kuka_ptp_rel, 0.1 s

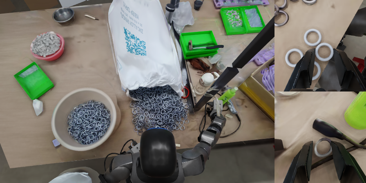R joints -45 -39 -19 77 2 12 32, 325 -378 11, 66 -6 -75, -9 -100 -1, 28. L joints 35 38 -27 -46 14 37 -18, 75 69 11, 35 -49 -80, -81 -58 0, 29. Camera -6 60 1084, 39 2 -92, 0 -100 -2

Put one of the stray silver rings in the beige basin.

R: PTP_REL {A1 0.23, A2 -0.03, A3 0.03, A4 -1.11, A5 0.08, A6 0.86, A7 0.06}
R: GRIP(9.9)
L: PTP_REL {A1 -0.13, A2 2.22, A3 5.22, A4 -1.96, A5 -3.90, A6 -1.38, A7 -4.32}
L: GRIP(10.4)
